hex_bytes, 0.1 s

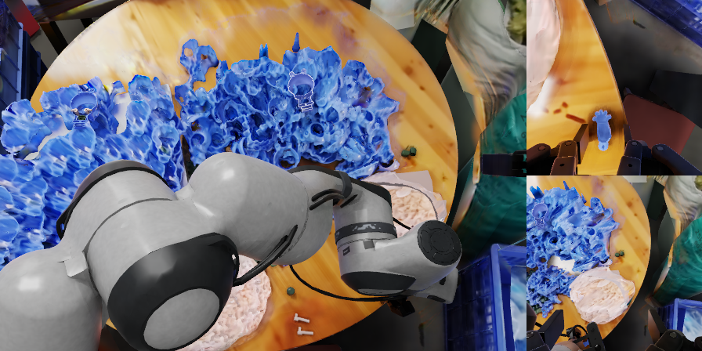R 366 555 295, -3 88 48, 100 2 4, 88. L 258 953 190, 0 100 0, 39 0 -92, 39. Camera 965, 0 90 44, 100 0 0

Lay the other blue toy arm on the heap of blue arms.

8008008008008008000008137FE8008008008008FE
